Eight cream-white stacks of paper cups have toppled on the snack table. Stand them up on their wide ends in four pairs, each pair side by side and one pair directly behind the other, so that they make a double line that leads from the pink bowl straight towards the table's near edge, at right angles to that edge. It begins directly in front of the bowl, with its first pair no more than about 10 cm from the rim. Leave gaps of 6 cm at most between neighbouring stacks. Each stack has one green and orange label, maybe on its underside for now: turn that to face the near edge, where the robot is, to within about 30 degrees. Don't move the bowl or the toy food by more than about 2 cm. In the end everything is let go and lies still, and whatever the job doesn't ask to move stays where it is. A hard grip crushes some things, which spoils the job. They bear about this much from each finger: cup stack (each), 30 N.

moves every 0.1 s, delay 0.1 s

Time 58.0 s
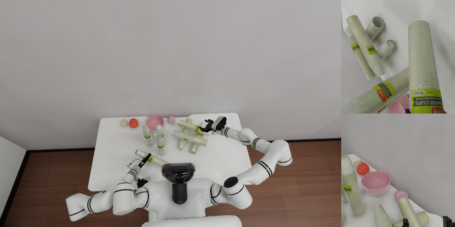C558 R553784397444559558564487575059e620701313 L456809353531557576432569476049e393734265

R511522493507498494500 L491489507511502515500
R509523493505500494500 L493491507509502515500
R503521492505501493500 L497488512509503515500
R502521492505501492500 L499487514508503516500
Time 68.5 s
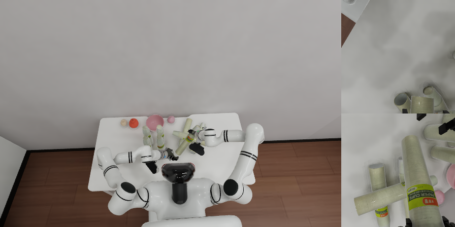C558 R535788384488587548415466540049e592693337 L505810356547583529439507579059e414732323

R488498489502498494500 L502499507498503501500
R493498491502499495500e486506507 L501499506
R495499493501498495500e490507506 L500500505499501500500
R495499495501499497500 L500500503
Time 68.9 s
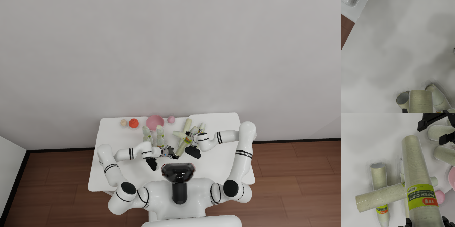C558 R531787380493587549412471537049e586694340 L506810358548584526442508581059e416729325

R496499495501499497500 L500500504499501501500
R496498495501499497500 L500501503499502501500
R496498495501499497500 L500500504
R497499496500499497500 L499500503
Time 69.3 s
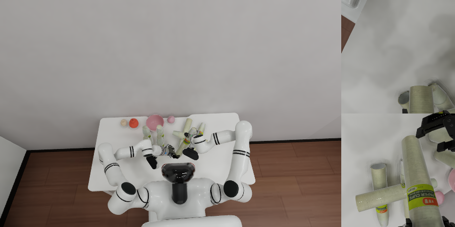C558 R529786378495586551411474536049e582694341 L507810359548584524444509582059e416728326

R500501497
hold
R502500501
R502500501
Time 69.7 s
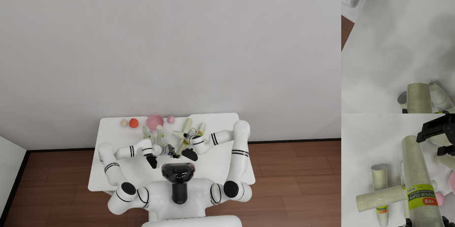C558 R528786377496586551410475536049e580694341 L507809359548584524444509582059e417727327

R502501500
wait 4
L504506502500501500500
L508512504
L513516504
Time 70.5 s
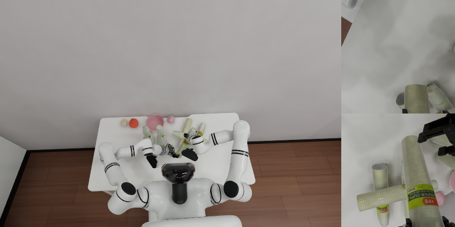C558 R528786377496586551410475536049e580694342 L507812360548585524444509582059e418729327

L513516503
L511513503
L509511502
L508509502
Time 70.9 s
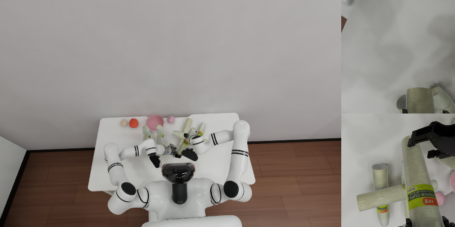C558 R528786377496586551410475536049e580694342 L511818362548585524444509582059e422732328

L507508501
L506506501
L504504500
L504504500
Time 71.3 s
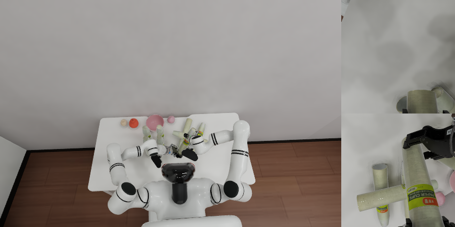C558 R528786377496586551410475536049e580694342 L513820363548585524444509582059e425734328

L505505501
L506506501
L505504500
L503501499500501500494
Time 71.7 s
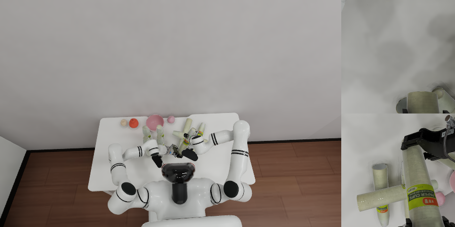C558 R528786377496586551410475536049e580694342 L514823363548585524444509582059e426735328

L502500499501501500494
L502500499500501500488
L502500498500501500488
L501500499500500500488
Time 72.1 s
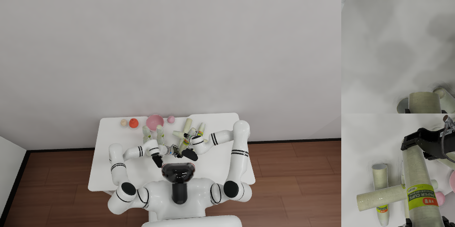C558 R528786377496586551410475536049e580694342 L514823363548585524444508583050e426735328

L501500499500500500488
L501500499500500500488
L501500499500500500488
L500499500500500500494
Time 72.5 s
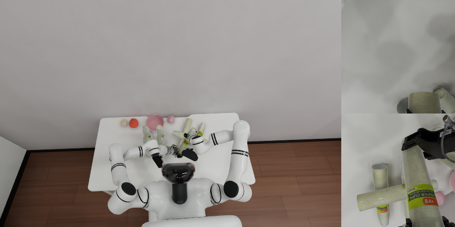C558 R528786377496586551410475536049e580694342 L514823363547585524444508583047e427735328

L500499500500500500494
L500499500500500500494
L500499500500500500504
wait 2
R500499501500500500514
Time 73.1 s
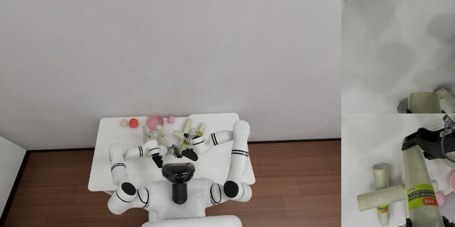C558 R528786377496586551410475536049e580694342 L514823363547585524444508583048e427735328

R500499501500500500511
R500500500500500500508
hold
hold
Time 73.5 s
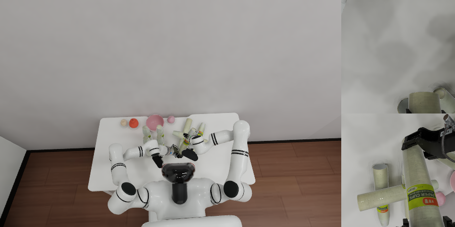C558 R529786377496586550410475536059e580693341 L514822363547585524444508583048e427735328

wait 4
R500493496
R500486492
R500478488
R501474486
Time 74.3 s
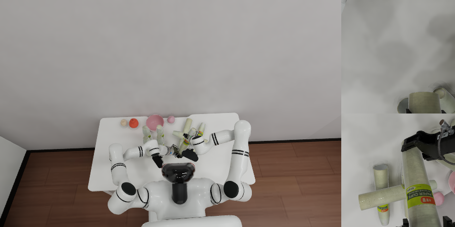C558 R529781374496586550410476536059e580690340 L514822363547585524444508583048e427735328

R501474486501501500500
R502475487
R505482489500503502500 L499508502500499499500
R509488493500507503500 L497515504499497498500
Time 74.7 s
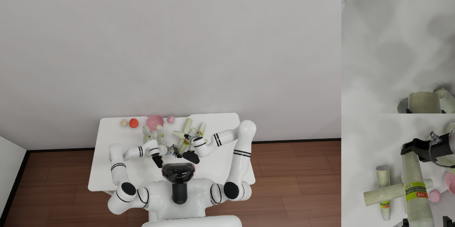C558 R529772369496586551411474538059e581684338 L514823364548584524444508582048e426737327

R513496496500511504500 L494522502499496498500
R514501498500513505500 L493524501499495497500
R516507501500514505500 L489520495501495496500
R516511503501516506500 L485515491504496495500
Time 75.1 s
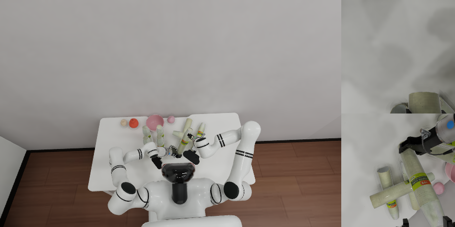C558 R534771368499586551423467554059e584684337 L510831365550582528439510578048e423743321

R515516505501517506500 L481508483507497493500
R513519506500516506500 L475504479509497492500
R509521508501516506500e502525507 L470502479510497492500
R506522510501515506500e500527508 L467502482510497491500
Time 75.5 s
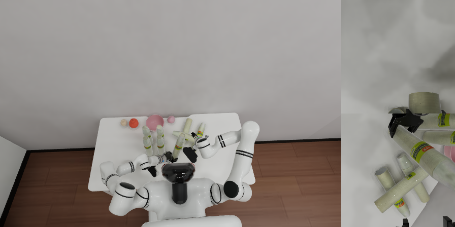C558 R539778371503585552442459571059e585689339 L501833358556572541437505577048e413750303

R503517505500509504500 L477502488506497494500
R501519508501511505500 L477502490506497495500
R498526512501515507500 L475498492509498492500
R496532514501517506500 L469501492508498493500
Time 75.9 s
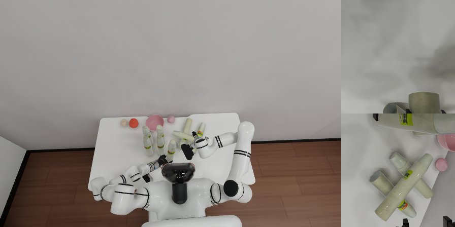C558 R539786376505585553461453579059e584699341 L492832355562560551435503576048e406752286

R493533514502517506500 L473500493507498494500
R496520507501509503500 L487499495504499496500
R496520507501509503500 L490502497503499497500
R491526513502515506500 L490501498504499496500
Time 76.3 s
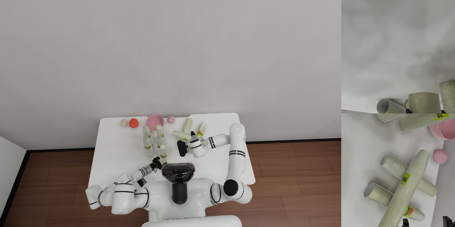C558 R535796381508584554480448583059e578709343 L484832353564551557434501575048e405752278

R494521507500510503500 L491503497502499498500
R493520507501510503500 L496510497502500499500
R490525510502514505500e482530498 L498516498502500498500
R493519506501509503500e488523498 L498514498
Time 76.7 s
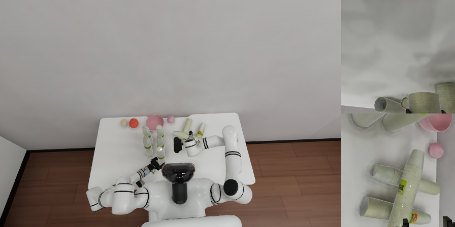C558 R531805385512583554499446584059e572717343 L480836352565548559433499574048e406754277

R494516504501509503500 L502513498
R493517507503512503500 L504514499
R492517505502511503500 L503516498
R495510502501505501500 L503509498
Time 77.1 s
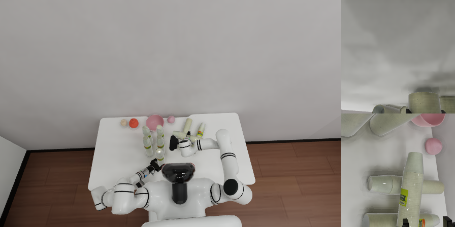C558 R528812387516583554514444582059e566725342 L479842352565548559432500574048e410757278

R496507503501505501500 L504503498
R495508503501506502500 L503501498
R495508503501505502500 L502501498
R496507503501504501500 L502501498
